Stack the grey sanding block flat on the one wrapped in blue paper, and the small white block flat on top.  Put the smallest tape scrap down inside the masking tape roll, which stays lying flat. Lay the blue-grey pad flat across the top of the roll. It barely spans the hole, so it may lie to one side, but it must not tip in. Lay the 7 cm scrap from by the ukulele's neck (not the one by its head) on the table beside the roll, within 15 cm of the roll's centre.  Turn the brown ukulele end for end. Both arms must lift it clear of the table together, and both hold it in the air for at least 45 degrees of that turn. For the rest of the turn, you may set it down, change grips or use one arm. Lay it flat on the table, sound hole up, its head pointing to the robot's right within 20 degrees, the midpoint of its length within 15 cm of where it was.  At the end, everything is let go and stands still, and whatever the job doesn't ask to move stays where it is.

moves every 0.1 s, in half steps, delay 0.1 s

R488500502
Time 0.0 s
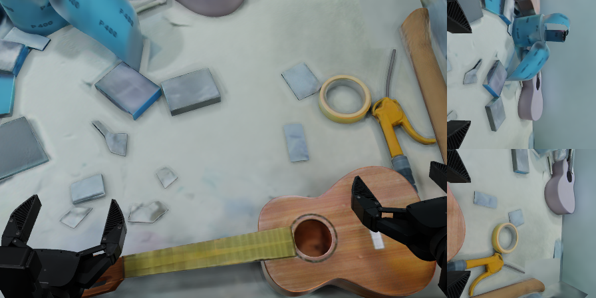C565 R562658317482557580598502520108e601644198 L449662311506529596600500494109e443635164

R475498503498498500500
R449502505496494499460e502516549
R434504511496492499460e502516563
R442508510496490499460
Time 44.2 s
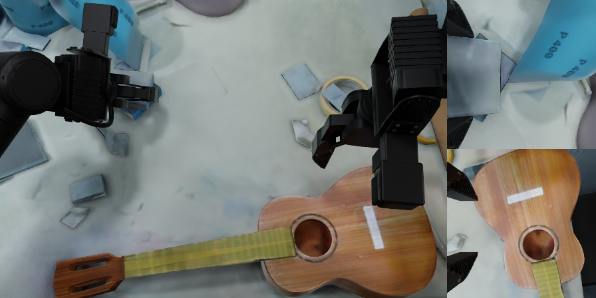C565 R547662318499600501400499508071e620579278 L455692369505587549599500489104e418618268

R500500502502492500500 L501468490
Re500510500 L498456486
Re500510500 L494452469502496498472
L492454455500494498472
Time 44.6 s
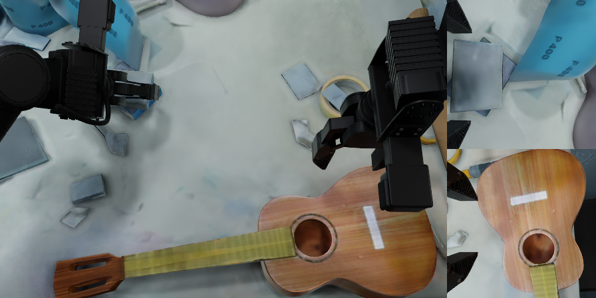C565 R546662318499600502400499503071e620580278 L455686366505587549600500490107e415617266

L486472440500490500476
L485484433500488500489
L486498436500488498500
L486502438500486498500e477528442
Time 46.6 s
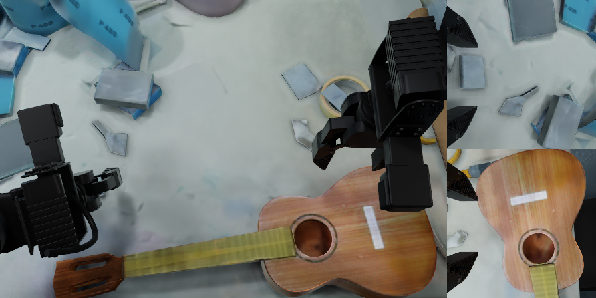C565 R546662318499600502400499503071e620580278 L443685321487587548596500527081e395621229

L496502487500496500500
L495500493
hold
hold
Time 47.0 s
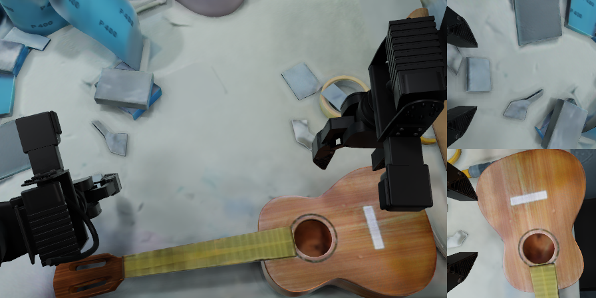C565 R546662318499600502400499503071e620580278 L443685318486587548596500528081e394621227

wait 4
L497512504
L495524507
L495536509498498500500
L497542510
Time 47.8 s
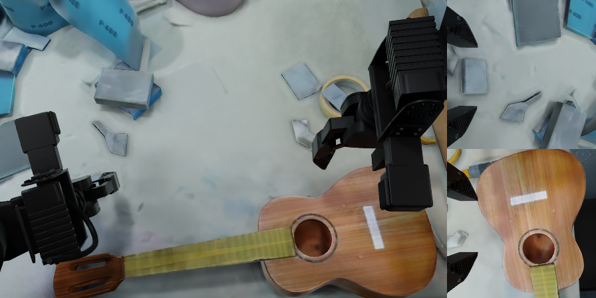C565 R546662318499600502400499503071e620580278 L441688320485586548596500529081e395622227

L498538512
L498532512
L501522510
L501516506
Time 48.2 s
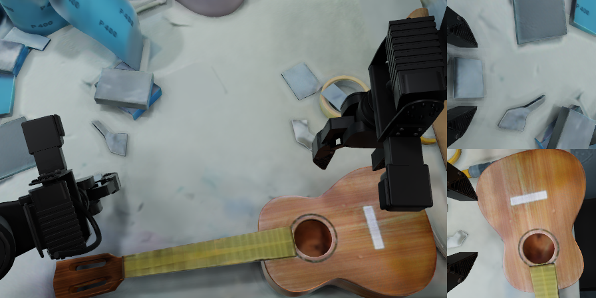C565 R546662318499600502400499503071e620580278 L440694322485587548595500530081e397624228

L504510503500500498460
L504504501500500500460
L504504499500500500460
L504502499500500498460
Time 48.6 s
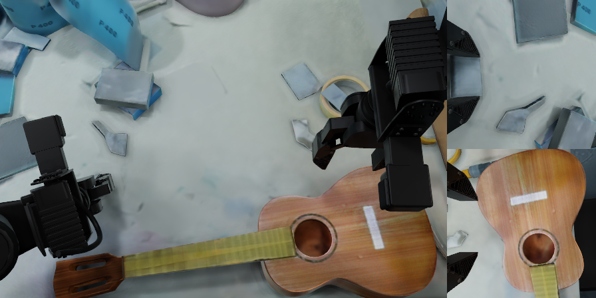C565 R546662318499600502400499503071e620580278 L440696323484586548595501530056e397625228

L504502499498500498460
L502504498498500500460
L503486504
L505468509500502500490
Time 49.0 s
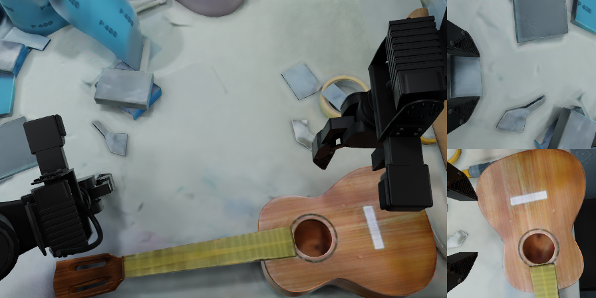C565 R546662318499600502400499503071e620580278 L440696323485587548595500530056e398625228

L514444542502510498490
L519434569502516500490
L521442582504518501490
L522458576502518498490
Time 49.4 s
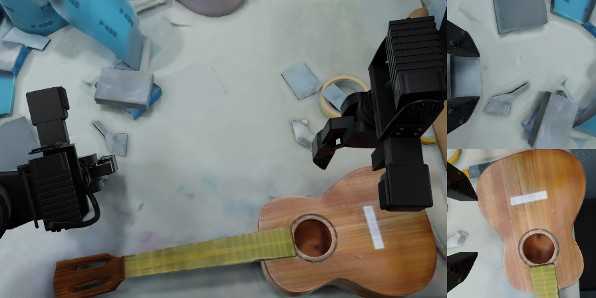C565 R546662318499600502400499503071e620580278 L444687331489587548598501522056e399624236

L521470567500518498490
L521472571502518500490
L523476572502518500490
L521476571502516500490
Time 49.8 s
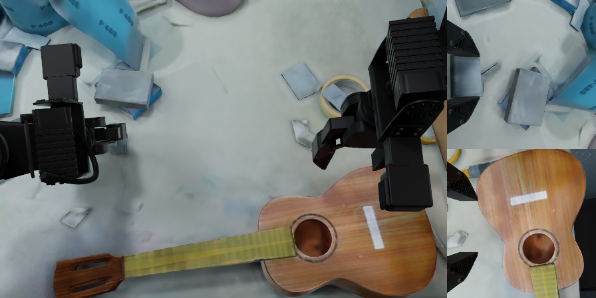C565 R546662318499600502400499503071e620580278 L448681344496587549600500508056e403622248

L517482567500514500490
L516488559500514500490
L514492548502512500490
L511494538502508500490
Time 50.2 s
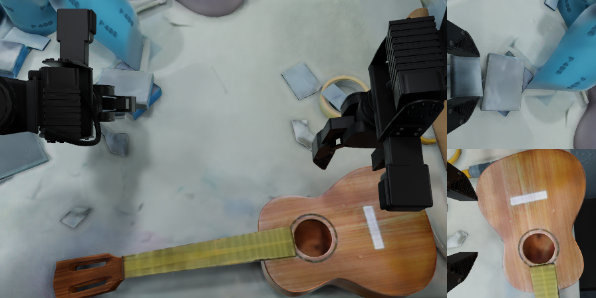C565 R547662318499600502400499503071e620580278 L452679356501587550600500498056e409620259

L510494530500508500490
L506494519
L504498517500504500490
L506504515
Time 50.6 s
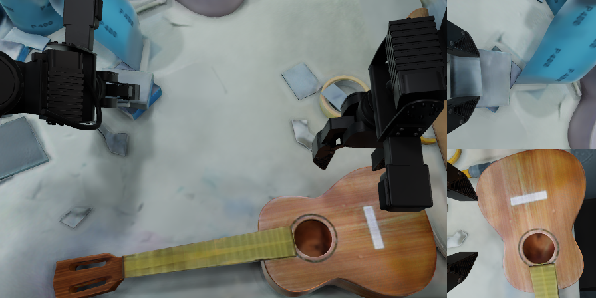C565 R547662318499600502400499503071e620580278 L454679361504587550600500493056e412618263

L506504515500504500490
L504502515
L504502515500504500490
L506502513
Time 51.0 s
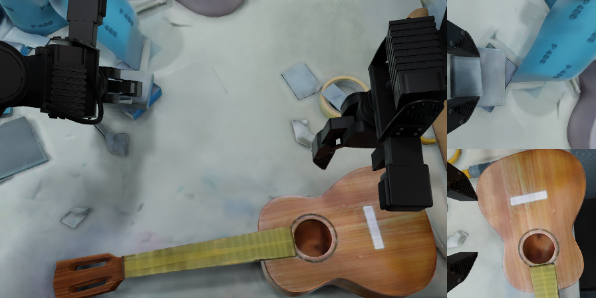C565 R547662318499600502400499503071e620580278 L454680364505587550600500490056e413617265

L503500508
hold
hold
hold
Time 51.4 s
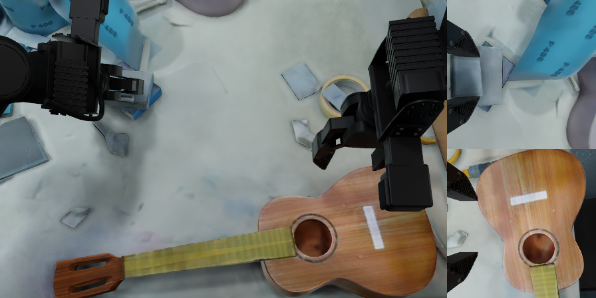C565 R547662318499600502400499503071e620580278 L455680365505587550599500489056e414616266

L503504510
L502508518
L501516522
L500520526
L500518516
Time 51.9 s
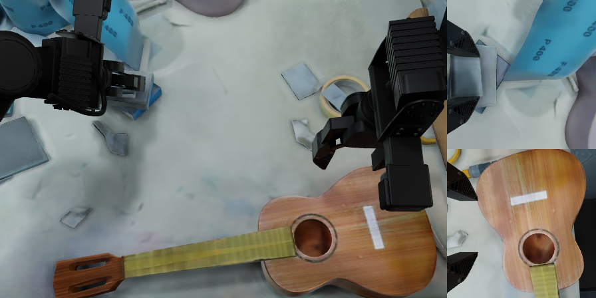C565 R547662318499600502400499503071e620580278 L455683369506587549599500489056e416616268

L499512506
L500506502500498500524
L500504500500500500524
L502502500500500500521
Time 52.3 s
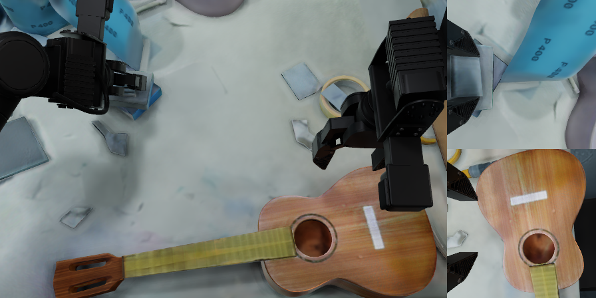C565 R547662318499600502400499503071e620580278 L455685370505587549599500489064e418616269

L500500500500500500509
hold
hold
hold
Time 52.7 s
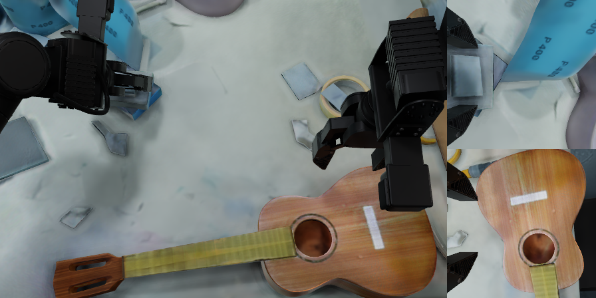C565 R547662318499600502400499503071e620580278 L455685370505587549599500489078e418616269

hold
R493496495500496500500 L500492498
R485492490500494500500 L499484496
R472492482500482500500 L498466484
R465492477500472500500 L497452475500502500500
R465498477500464500500 L504456456498512500492
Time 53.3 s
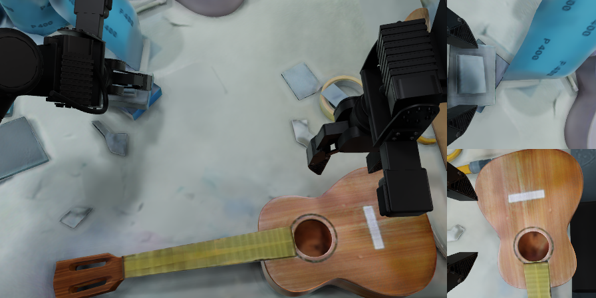C565 R543661316499600502400500494071e618580280 L456681368506587549599500489078e416615268

R468502482500462500500 L506464442496520501492
R479502489500478500500 L503480460496514501493
R479504489500478500500 L506490458496518503500
R476506485500468500500 L510492439494528503500
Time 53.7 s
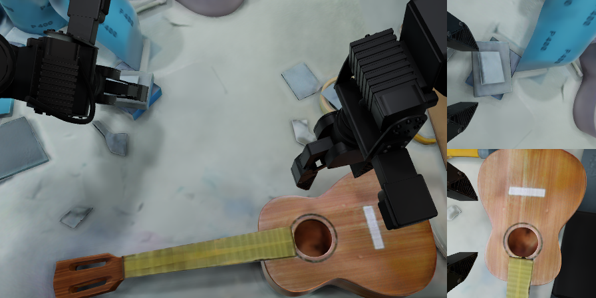C565 R539661312499600501404500473071e613580284 L457675358511588545598499478071e411614265

R480504487498476500500 L506492452496522503500
R480506487498476500500 L504494454496522503500
R476508485500468500500 L513496437491530505500
R480506487500476500500 L502496456495522505500
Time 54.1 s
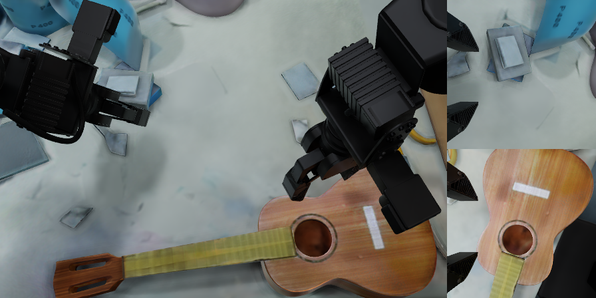C565 R535663309500600501411500455071e608580287 L460674347517591539592499461071e407611263

R480506487498476500500 L506496456496522503500e477468493
R476508485498468500500 L506498438493530505500e471460490
R480506487500476500500e476514513 L502496456497522508500
R480506487500476500500e476516511 L504498454495522507500
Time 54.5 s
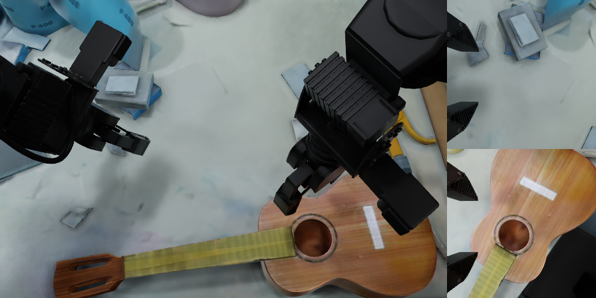C565 R531664307500600500421500438071e602581290 L462673336521593531584499445071e403606261

R474510482498468500500 L509500437493530507500
R478506485498478500500 L504500456497522506500e481466493
R480506487500478500500 L506500454497522506500e481460493
R476510483500468500500 L504498440495530507500
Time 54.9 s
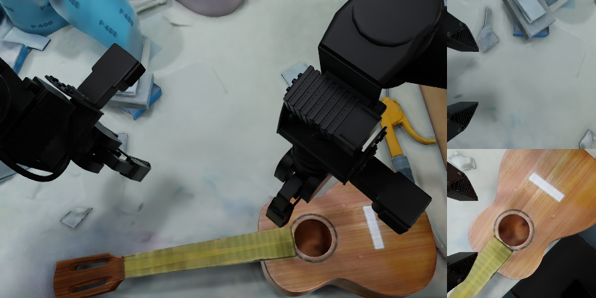C565 R528666304500600500433500426071e597583293 L464674326523594524573499432071e400603260

R478506485500476500500 L504498454497522506500
R478506485500476500500 L504500454497522508500
R476510485498468500500 L508502439495530509500e490470499
R478508485498476500500 L506500452497522506500e490464499
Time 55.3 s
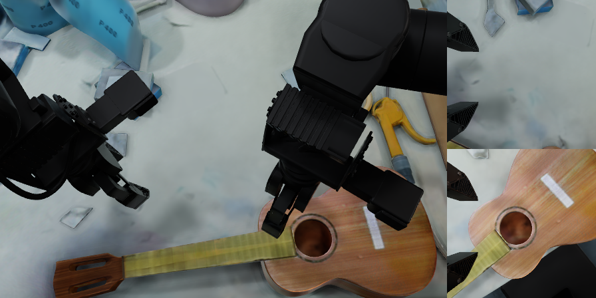C565 R524667301501600500449501414071e591585294 L466674315523596516559499420071e398599259

R478506485500476500500 L502498456499522506500
R476508483500468500500 L506500440497530510500
R478506483498476500500e469492508 L506502452497522508500
R478508485498476500500e469490506 L508502455499522506500
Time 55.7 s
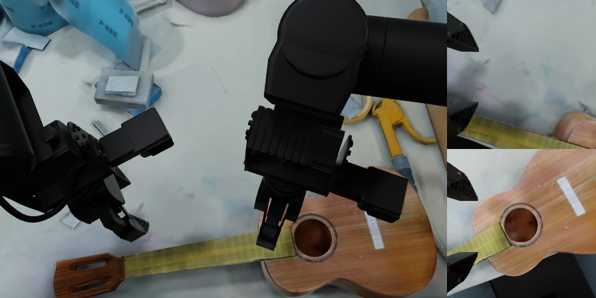C565 R520669298501600500467500406071e584587296 L467674305521597510544500410071e397593259

R479508489502470498500 L509502445499528508500e497468506
R480506483500476500500 L507502450497522508500e499462508
R480506483498480502500 L501498464499518506500
R482506485498478500500e475492503 L505500466499518506500
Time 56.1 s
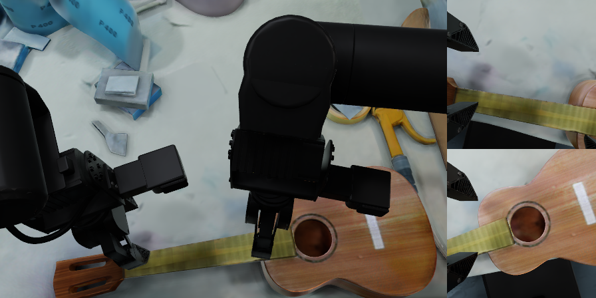C565 R517671296502600500483501401071e578587297 L469674295518598505530500405071e397589260

R482506485500478500500e475480505 L507500467499518506500
R487502492502482500500 L506500473499514504500e505476509
R493500493500490500500 L502500484500508502500e501472506
R489502490500488500500 L499500490502506502500
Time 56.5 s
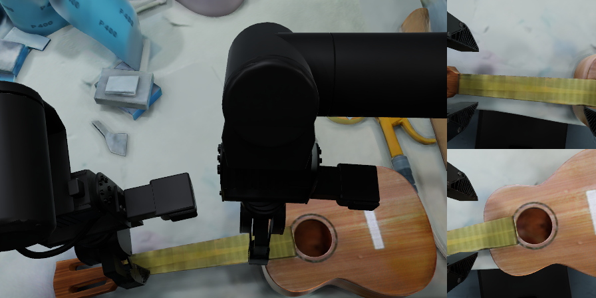C565 R514672295502600500495500400071e574586297 L470674289515599503520499402071e397587261

R487504490500484500500e482482502 L501500490502508502500
R487504488500482498500e482480502 L504500488500508502500
R489502492502484498500 L501500490500506502500e505476509
R491502491500486500500 L501500492e505472507
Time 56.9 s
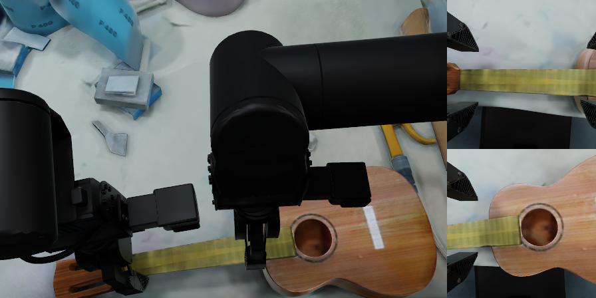C565 R512673293503600501505500400071e572584298 L471674287515599502516499401071e398584261

R491502489500486500500
R489504488500486500500e488474500
R493502491500490500500e490474501
Le502490502
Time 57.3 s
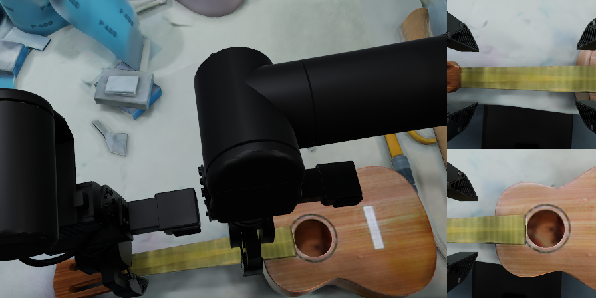C565 R510674291502600500513500401071e570583298 L471674286514599502515500401071e398581262

Le502490502
hold
hold
hold
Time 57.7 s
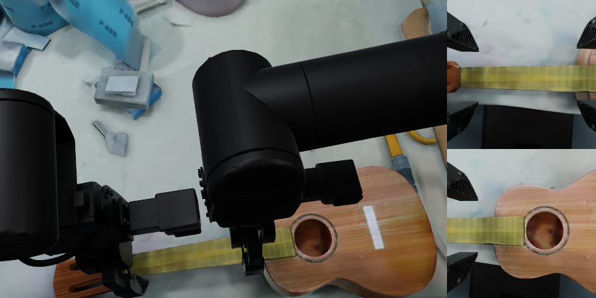C565 R511674292503600501515501401071e569581298 L471674286514599502515500401071e398581262

R500510498500500500495 L498512500
R502522498500500500495 L498524498
R504540499e498494500 L497542496
R506552497e496492499 L497556494
R514556504 L497556492
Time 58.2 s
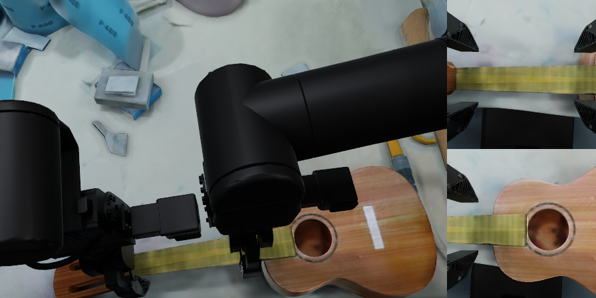C565 R510679291502600501514500401066e569582298 L470680286514599503514501401071e398583262

R512556500 L499552494e507514509
R513546496e498504500 L498534498e507504509
R514536498e500494500 L496520497
R518520504 L498508502
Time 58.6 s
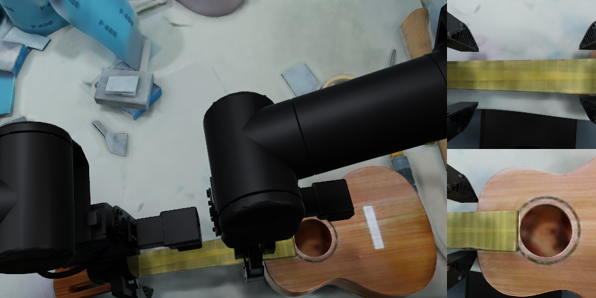C565 R512689291502600501515500401066e569583298 L470688285514599502515500401071e399586263

R514512502
R508504501500500500460 L500502502500500500460
R504502499498500500460 L500500502500500500460
R502502498500500500460 L500500500500500500460
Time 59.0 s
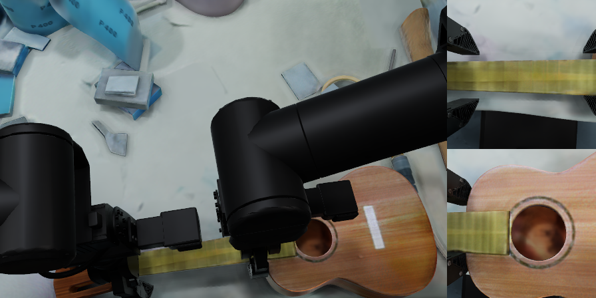C565 R514691292502600501515501401051e570583298 L470689285514599502515500401053e399586263

R502502500500502500460 L500500500500500500460
R502502500500502500460 L500500498500500500465
R502502500500502500460 L500500498500500500465
L500500500500500500465
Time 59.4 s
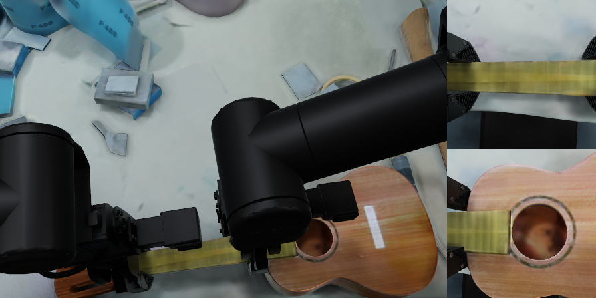C565 R514691292502600501515501401044e570583298 L470689286514599502515500401036e399586264

R502494500 L500492500
R502486500 L500486500
R502468502e498464500 L500468500
R501452506e498450500 L497454504
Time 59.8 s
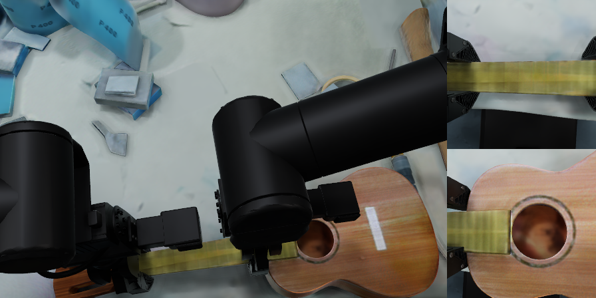C565 R514689291502600500514500401044e570582298 L471687285514599501514499401036e399585263

R500442512502506498490 L495444520502506500490
R498438514502512498490 L494440529502512500490
R497442522504520501490 L493444554504522501490
R497446524502528500490 L493450568504528501490
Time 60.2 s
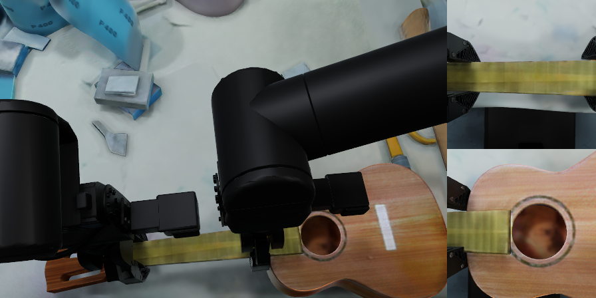C565 R514679291503600499508499400044e570573297 L470677288515599500507499400036e399578263

R497456526502532500490e503454494 L494460574504530503490
R497464526502534500490e501456492 L498466576504532503490
R497474522502526500490 L498478560502524502490
R495480520502526500490 L500484561502524500490
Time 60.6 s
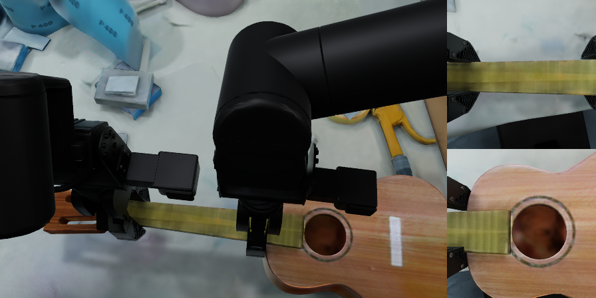C565 R514672295503600499486499401044e571566296 L470669301514599497485499401036e401570264

R495484520502532500490 L505488567502530500490
R498488518502524500490 L503490555502522500490
R498492518502524500490 L509494556502524500490
R498494518502532500490 L515498567502530500490
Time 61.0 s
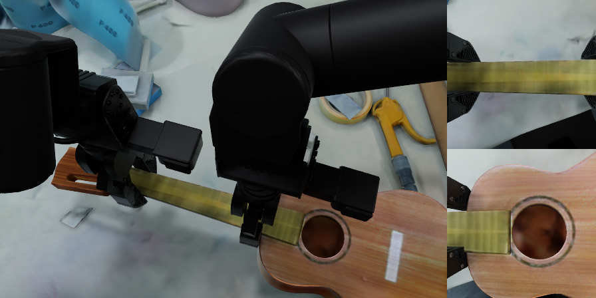C565 R514669298503600499468500405044e572563296 L472667312514599495467499406036e404567267

R500494514502524500490e514508502 L511500550502522500490
R498496512500524500490e516512502 L514500548502522500490e525518526
R494496511498532502490 L520502559500532502490e536524535
R498498512500524500490 L518504547502522500490
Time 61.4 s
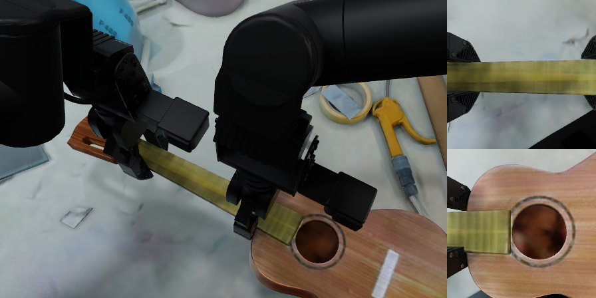C565 R513669300503600498449500414044e574564296 L475666322512599492449499414036e410568273

R500496512502524500490 L522502545502522500490
R496496512500534500490 L529500556500532500490
R498496514500534500490e522508499 L534502559500532500490
R500498514502530500490e522512501 L533502551502528500490
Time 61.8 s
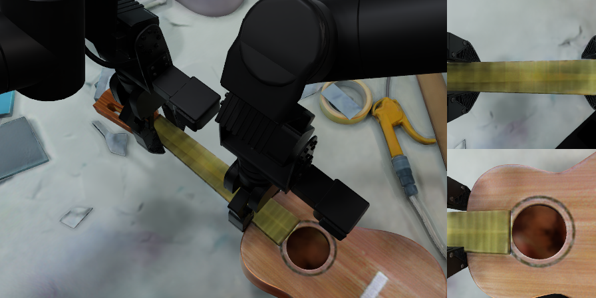C565 R513669302502600498432500426044e576563296 L480666332510599490432499427036e419571280

R497498508500520502490 L522502533502520500490
R498496502500514502490 L515502522500512500490
R496496499500506500490 L506502513500504500540
R498496500 L503500508502500500540
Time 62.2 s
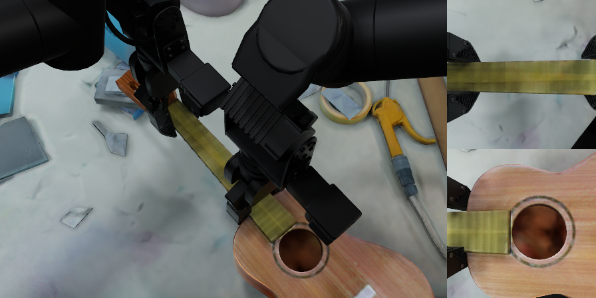C565 R513669304502600498423500436044e579565296 L485667338509599488422499437037e426574284

R498496500 L499500504502498500540
R500496502 L500500502502500498524
R498496502 L500498502500500498510
L497498504
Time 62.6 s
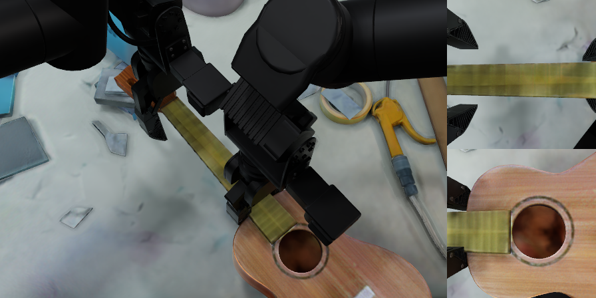C565 R513669303502600498423500436044e579564295 L485667338509599489422500437078e427574284

hold
hold
hold
L502476500
L502456500
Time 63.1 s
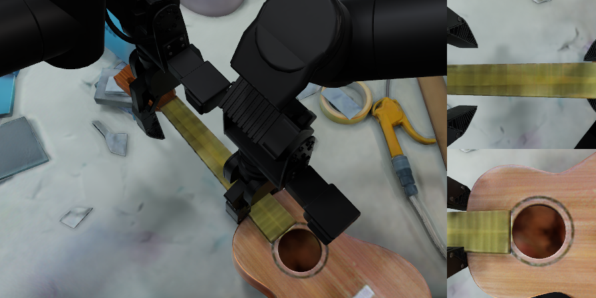C565 R513669304502600498423500436044e579564296 L485666338509599489423500437080e427574284

L499458504
Re508512501 L498466502
Re510514501 L498470500
L500470502
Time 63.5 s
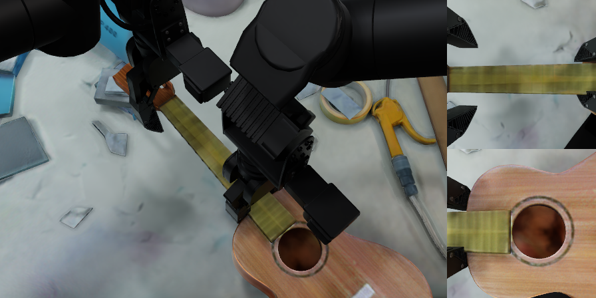C565 R513668304502600498423500436044e579565296 L485659338509599489422500437080e426571283

L497476504
L498480502e492502497
L498484502e492504497
L500488502
